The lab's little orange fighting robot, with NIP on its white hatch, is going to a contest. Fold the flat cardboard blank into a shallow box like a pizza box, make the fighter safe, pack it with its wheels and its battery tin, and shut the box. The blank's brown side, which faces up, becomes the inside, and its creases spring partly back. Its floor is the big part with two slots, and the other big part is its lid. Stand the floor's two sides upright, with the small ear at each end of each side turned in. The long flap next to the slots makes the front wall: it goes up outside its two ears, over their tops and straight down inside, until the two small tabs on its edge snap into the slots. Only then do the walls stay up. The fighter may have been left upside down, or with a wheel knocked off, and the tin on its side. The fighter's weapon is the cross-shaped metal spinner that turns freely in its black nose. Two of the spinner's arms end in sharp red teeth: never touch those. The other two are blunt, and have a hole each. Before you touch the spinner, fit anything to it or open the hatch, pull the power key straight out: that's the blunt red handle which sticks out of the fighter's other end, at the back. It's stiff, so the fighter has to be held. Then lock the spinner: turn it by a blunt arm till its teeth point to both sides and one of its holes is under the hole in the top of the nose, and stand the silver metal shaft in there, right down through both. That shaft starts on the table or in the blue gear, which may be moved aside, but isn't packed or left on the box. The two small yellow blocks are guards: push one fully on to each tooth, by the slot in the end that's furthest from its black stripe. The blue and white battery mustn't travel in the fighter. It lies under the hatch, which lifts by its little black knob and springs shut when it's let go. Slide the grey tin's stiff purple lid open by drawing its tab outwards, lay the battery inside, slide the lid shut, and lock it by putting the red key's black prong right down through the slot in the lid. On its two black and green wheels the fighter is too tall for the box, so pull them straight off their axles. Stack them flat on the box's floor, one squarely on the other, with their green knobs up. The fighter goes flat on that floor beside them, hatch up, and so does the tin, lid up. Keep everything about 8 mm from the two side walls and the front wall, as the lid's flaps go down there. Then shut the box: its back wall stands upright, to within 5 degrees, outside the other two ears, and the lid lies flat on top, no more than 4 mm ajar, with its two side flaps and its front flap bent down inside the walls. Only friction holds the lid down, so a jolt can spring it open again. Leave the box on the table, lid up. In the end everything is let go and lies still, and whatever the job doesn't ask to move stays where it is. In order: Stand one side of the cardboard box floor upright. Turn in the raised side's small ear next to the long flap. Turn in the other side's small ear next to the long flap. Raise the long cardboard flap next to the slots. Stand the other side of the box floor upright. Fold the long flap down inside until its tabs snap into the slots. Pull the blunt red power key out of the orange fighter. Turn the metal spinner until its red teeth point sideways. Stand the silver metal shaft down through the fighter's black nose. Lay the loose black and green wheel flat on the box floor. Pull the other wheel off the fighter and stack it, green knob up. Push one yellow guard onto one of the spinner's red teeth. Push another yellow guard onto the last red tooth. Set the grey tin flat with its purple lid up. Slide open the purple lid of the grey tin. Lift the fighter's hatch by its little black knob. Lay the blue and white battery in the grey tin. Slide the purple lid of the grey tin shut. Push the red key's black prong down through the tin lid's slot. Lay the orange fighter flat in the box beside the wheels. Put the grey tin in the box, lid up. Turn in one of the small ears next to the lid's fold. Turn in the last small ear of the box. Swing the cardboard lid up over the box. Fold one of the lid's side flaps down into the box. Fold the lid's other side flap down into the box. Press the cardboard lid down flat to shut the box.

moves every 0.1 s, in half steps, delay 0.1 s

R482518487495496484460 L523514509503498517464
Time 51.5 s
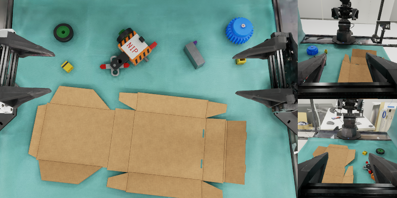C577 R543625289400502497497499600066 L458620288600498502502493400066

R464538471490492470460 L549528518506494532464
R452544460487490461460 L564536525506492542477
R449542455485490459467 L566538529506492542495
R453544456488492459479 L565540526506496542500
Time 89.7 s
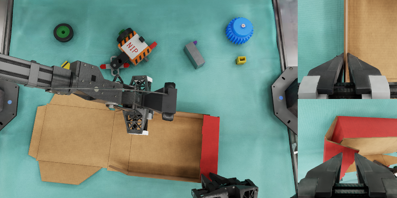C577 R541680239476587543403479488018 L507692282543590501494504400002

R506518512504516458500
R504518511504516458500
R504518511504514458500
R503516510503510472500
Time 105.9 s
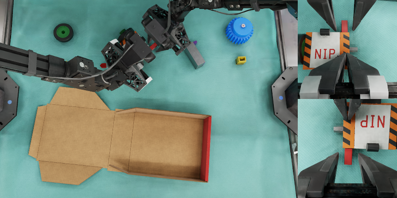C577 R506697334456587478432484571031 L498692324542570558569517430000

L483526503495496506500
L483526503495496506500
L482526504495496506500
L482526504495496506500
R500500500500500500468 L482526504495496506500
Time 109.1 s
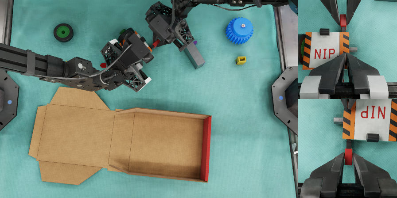C577 R509697337456587477431484571011 L498692324544569557568516428000

R514498505 L466532509496492509500
R510498503 L466532509496492509500
R510496503 L467532508496492509500
R510498503 L466532509496492509500
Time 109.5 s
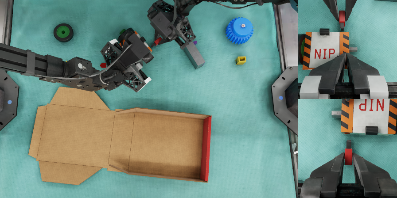C577 R510697339456587478432484571011 L498692324544569557568516428000

R508494503 L466532509496492509500
R506494505 L467532508496494509500
R502494504 L467532508496494509500
R500496503 L468530509496494509500
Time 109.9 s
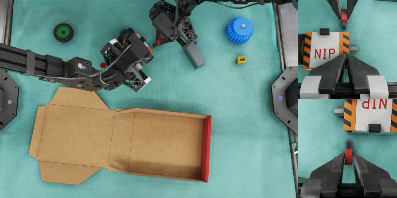C577 R511697339457587478431484571011 L498692324544569557568516428000

L467532508496492509500
L467532508496492509500
L467532508496492509500
L468530509496494509500
R506454499 L478484506496494509500
R512410501 L490440503496492509500
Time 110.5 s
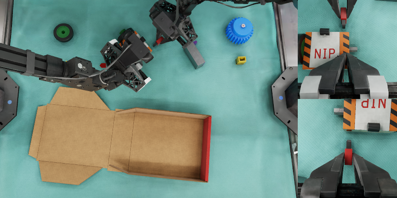C577 R511696339457587478431484571011 L498692324543570557568517428000

R522404484500490497490 L494436498495484504500
R529424467500478493490 L504434495496478495500
R530442455499474492490 L504444488496480495500
R536464442499470492490 L497460480496476495500
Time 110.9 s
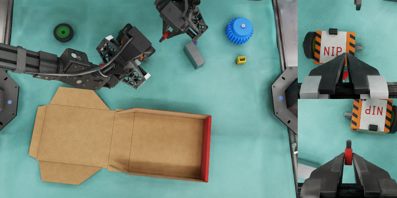C577 R516681336460588475426485565011 L495685324534574559573519434000

R541482431499468492490 L492474477495470494500
R538498431499468492490 L491482478496470492500
R541506431496468492490 L489490477495470494500
R547512430496466492490 L487494478495468496500
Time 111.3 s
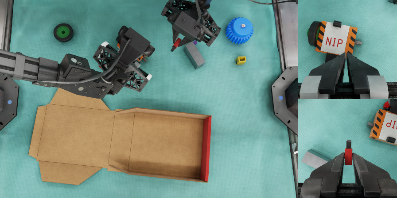C577 R523677327469590469415488551011 L493683320525575562583516447000

R543516438496470492490 L487498481497470498500
R547518436494468491490 L485500479497470498500
R553518435494466491490 L484502478495468496500
R551520438494468491490 L487502478495470496500
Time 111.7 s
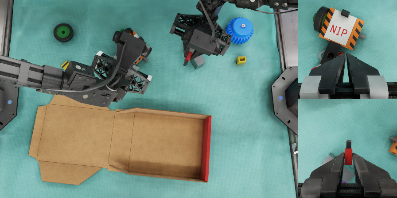C577 R532678317478590462407492535011 L490683317514576563592513463000

R551526441494468491490 L487502478496470499500
R554534440494468491490 L487500478496468499500
R554534443494470491490 L487500481497470498500
R550544450492472491490 L485500479495470496500
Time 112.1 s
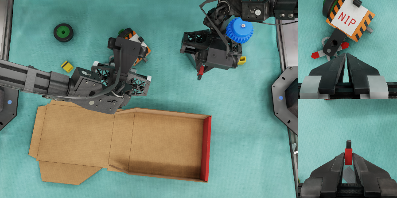C577 R541682308489590457402496517011 L486684313502578563597512481000

R544550458492474491490 L487500481497472498500
R538554461492476491490 L489500482497476498500
R532548467494482491490 L492498484497482498500
R523546472494488491490 L492500484496480499500
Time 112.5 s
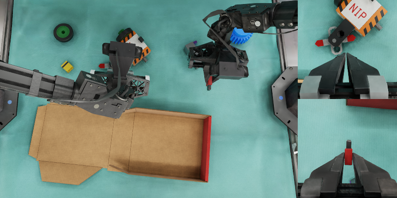C577 R548687303497589454400498503011 L484685310493579561599511496000

R519544477495494494490 L490500483496478499500
R517542480495496494490 L489500484498478499500
R516536482496498492490 L491498486498482499500
R513530482496498492490 L496498489498488499500
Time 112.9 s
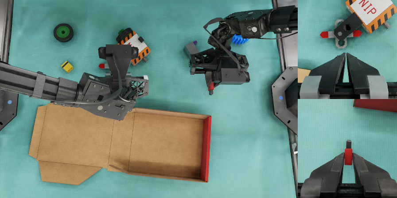C577 R550692301498589454400498500011 L481686308486580558599511509000

R512530484496496492490 L500496493498494499500
R511532486495496494490 L502496497
R509534487495496494490 L502496497
R509532487496498492490 L502496497
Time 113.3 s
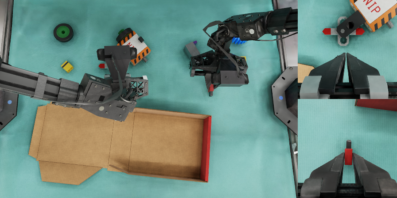C577 R550695301499589454400498499011 L481686307484581557599511512000

R509526487496498492490 L501496498
R509520487496498492490
R511518486495498494490
R511516486496498495490
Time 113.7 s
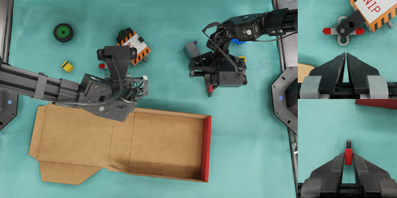C577 R550696301499589454400498500011 L481686307484581557599511512000

R509516487496498495490
R509516487498498493490
R508512489496498495490
R505508494
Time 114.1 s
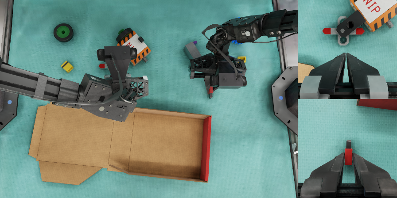C577 R551697300500588453400500499011 L481686307484581557599511512000

R504504498
R504504498
R504504498
R504504498500500497521 L496506505500500500534
R504504498500500497521 L492514511500502500534
R506474509500500497516 L491520513500502500524
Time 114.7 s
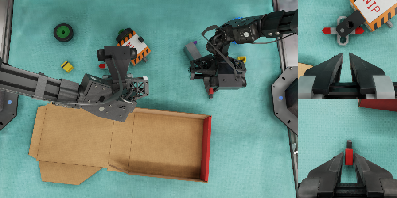C577 R551698299501588452400500499022 L481686307485581557599510512019

R505444524 L487522515500502500506
R501420533 L484522518
R507432558514502505500 L484522518
R519450576522502507500 L483522520
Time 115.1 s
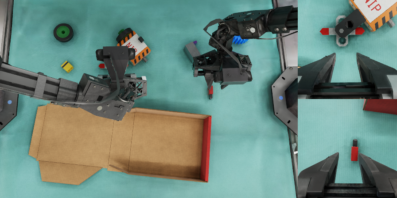C577 R554691301505587451400503497031 L481689308487581557599509510034

R527464585528502506500 L483524520500500503500
R516474562519504504500 L485520517
R522478558519504504500 L487520515
R529478566522504504500 L485522517
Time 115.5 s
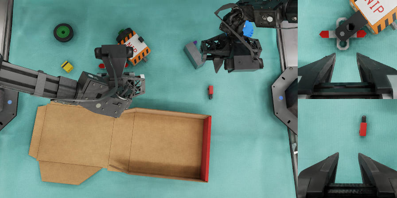C577 R558686312503593462400502496031 L480691310488582557599508510034

R536476579526504502500 L486526519
R525482563520504503500 L485522517
R529482561520502503500 L486522519
R533480569523502502500 L487524518
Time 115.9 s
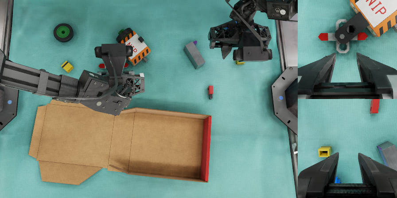C577 R563684322503596473400502498031 L479693311488581557599508509034

R538476580528502503500 L485528521
R528482560520502503500 L485522517
R524482555518502503500 L486516512
R522484551518500503500 L487512508
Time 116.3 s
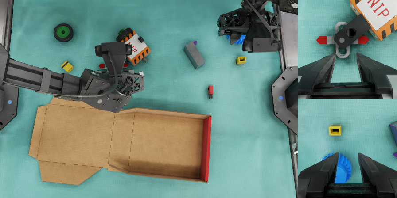C577 R568681332502599484400502498031 L479696313488581557599508510034

R524484552518502503500 L488510506
R518484543513502502500 L491508506
R517486537510502503500 L495504504
R512486534510500503500 L496502502
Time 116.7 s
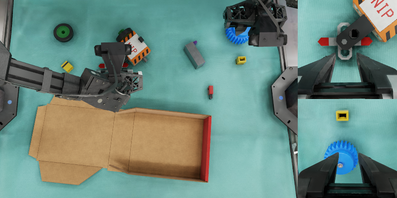C577 R572680338502600491400502498031 L478697314486581557599510510034

R511486533510502503500
R507486530510502503500
R507486530510502503500
R506486529510502503500
